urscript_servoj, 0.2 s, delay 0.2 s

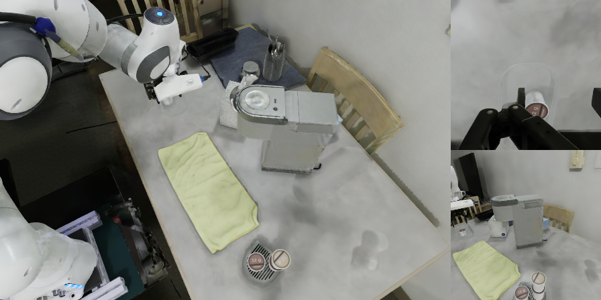R joints 14 16 19 -127 7 147 -59, 465 331 139, -3 17 -99, -100 9 4, 74. Camera 291 -336 888, 27 44 -86, 86 -51 0
servoj([0.2453, 0.2849, 0.3294, -2.2094, 0.1157, 2.5596, -1.0364])
rq_move(43)

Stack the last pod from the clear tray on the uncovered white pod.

servoj([0.1900, 0.5136, 0.4381, -1.9929, 0.1361, 2.5499, -1.4138])
